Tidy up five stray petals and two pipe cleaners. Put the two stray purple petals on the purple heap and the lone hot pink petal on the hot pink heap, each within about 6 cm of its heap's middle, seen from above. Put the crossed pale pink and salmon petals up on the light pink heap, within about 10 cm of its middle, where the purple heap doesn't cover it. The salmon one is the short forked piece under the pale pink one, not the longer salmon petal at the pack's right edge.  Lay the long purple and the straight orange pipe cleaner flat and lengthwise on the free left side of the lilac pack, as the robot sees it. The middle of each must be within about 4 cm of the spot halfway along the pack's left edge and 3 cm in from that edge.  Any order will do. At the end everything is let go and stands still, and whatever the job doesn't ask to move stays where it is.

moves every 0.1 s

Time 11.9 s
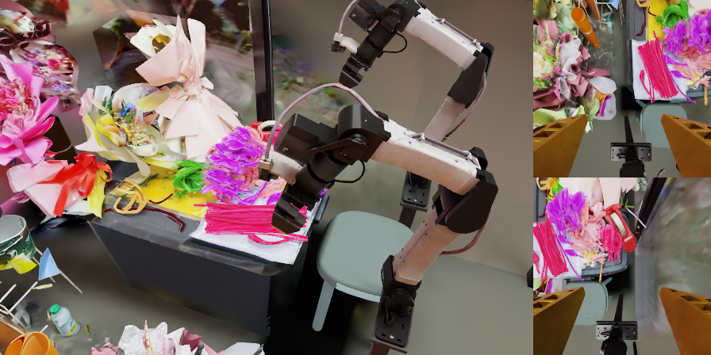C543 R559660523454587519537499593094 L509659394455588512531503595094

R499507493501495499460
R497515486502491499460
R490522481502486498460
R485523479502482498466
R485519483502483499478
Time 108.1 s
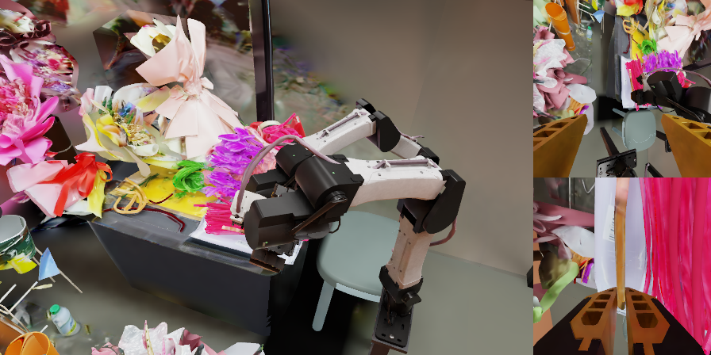C543 R505722425479598492517512598007 L498657379457577548529461587094

R498509502499500497493
R498508502499500497493
R498506502
R498507501499500498493
R499506501499499498493
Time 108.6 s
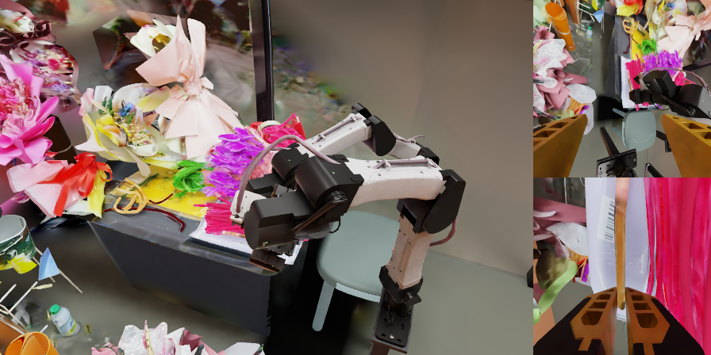C543 R505725424483598491517512598007 L498657379457577548529461587094

R499504502
R499501503
R498500503499500500514
R498500503500500500511
R498500503500500500508
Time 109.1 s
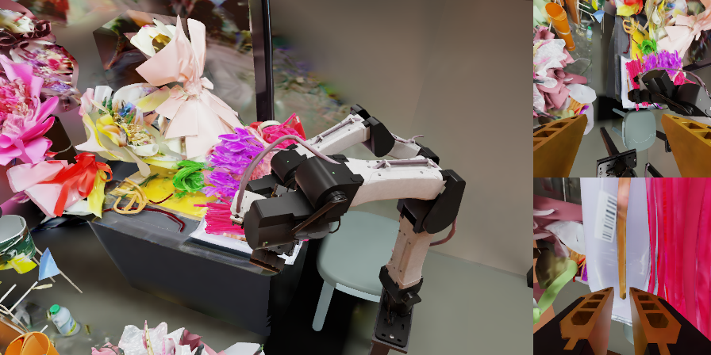C543 R505726424484598490518512598018 L498657379457577548529461587094

R498500502
hold
hold
hold
hold
hold
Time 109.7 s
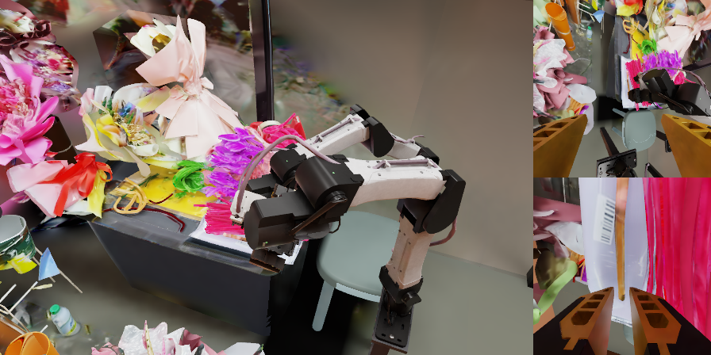C543 R504726425484598490518512598018 L498657379457577548529461587094

hold
R501489496499499502500
R502479491498498504500
R511476494499499502500
R520472498500500500500
R525465509501497502506
R528459517501493506506
R523460518501491508500
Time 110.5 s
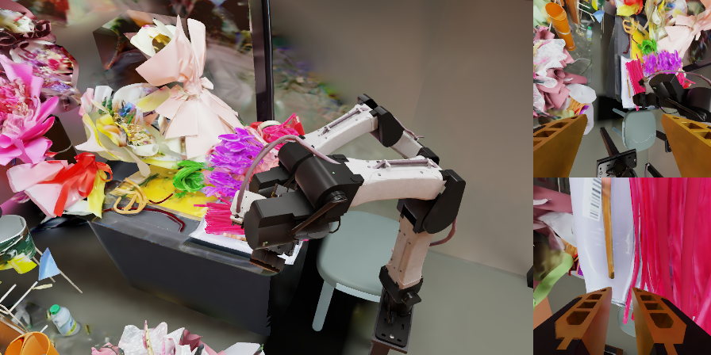C543 R512720429487599491514511598023 L498657379457577548529461587094

R523467523503488509500
R526478529505485508500
R526485532506485506500
R526485535507484506500
R527484534507483507500
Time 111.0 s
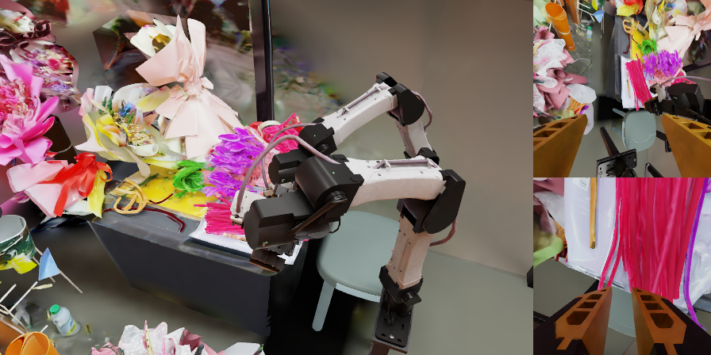C543 R522716439483598493496507600023 L498657379457577548529461587094

R527484531506484507500
R527484531506484507500
R528486533506483507500
R527487531506484506500
R527487531506483506500
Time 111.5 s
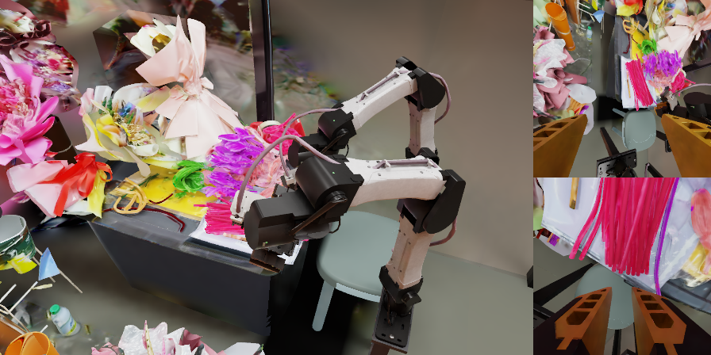C543 R532713452480598495477501597023 L498657379457577548529461587094

R528488532506482506500
R527489531506483506500
R522495530506486505500
R517502527505489504500
R514507525505491503500
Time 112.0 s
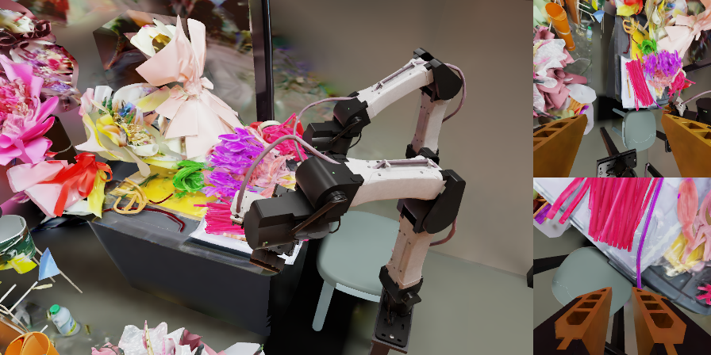C543 R540712463478597496461495592023 L498657379457577548529461587094

R512506521505493503500
R510502515504494503500
R506502512503497503500
R503503509502499502500
R502505508
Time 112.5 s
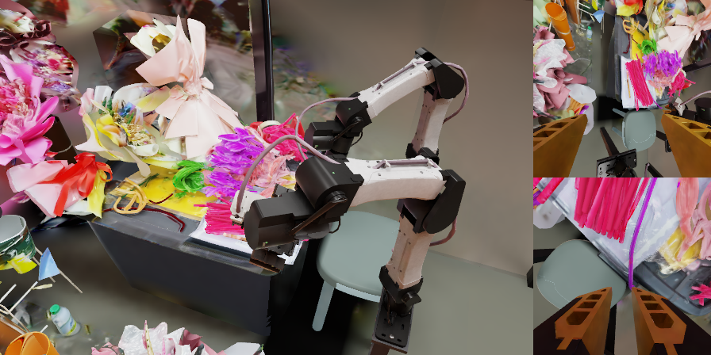C543 R541714467477597498456492589023 L498657379457577548529461587094

R502506508
R503509508501501500500
R503511508
R504511506501502499500
R506509505
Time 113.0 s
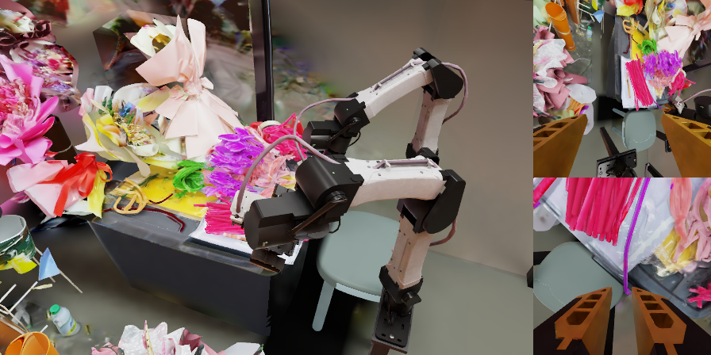C543 R539716469476597498457491590023 L498657379457577548529461587094

R507507504
R506506503
R506506503
R506506503
R505504502
